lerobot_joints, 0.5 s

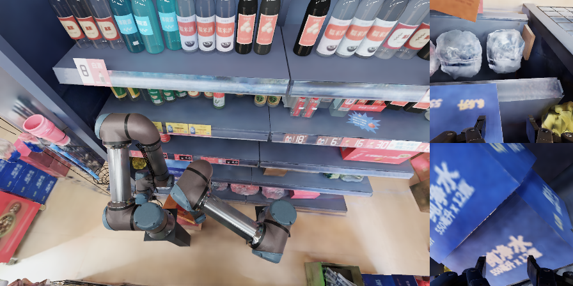R joints 150 -17 104 -80 120 53, 324 254 -583, 86 49 -12, 26 -62 -74, 54. L joints 87 -41 145 -59 84 186, 345 442 -544, 71 6 -71, 4 99 13, 54. Camera -196 -11 729, 55 1 -83, -2 -100 -2
{"right_j1.pos": 149.9, "right_j2.pos": -16.7, "right_j3.pos": 104.1, "right_j4.pos": -79.7, "right_j5.pos": 120.0, "right_j6.pos": 52.5, "right_grip.pos": 62, "left_j1.pos": 87.3, "left_j2.pos": -40.9, "left_j3.pos": 145.5, "left_j4.pos": -58.9, "left_j5.pos": 84.3, "left_j6.pos": 185.9, "left_grip.pos": 61}

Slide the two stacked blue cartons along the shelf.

{"right_j1.pos": 148.1, "right_j2.pos": -17.1, "right_j3.pos": 104.9, "right_j4.pos": -79.1, "right_j5.pos": 118.1, "right_j6.pos": 53.2, "right_grip.pos": 61, "left_j1.pos": 86.7, "left_j2.pos": -41.8, "left_j3.pos": 143.9, "left_j4.pos": -56.3, "left_j5.pos": 83.2, "left_j6.pos": 184.8, "left_grip.pos": 61}
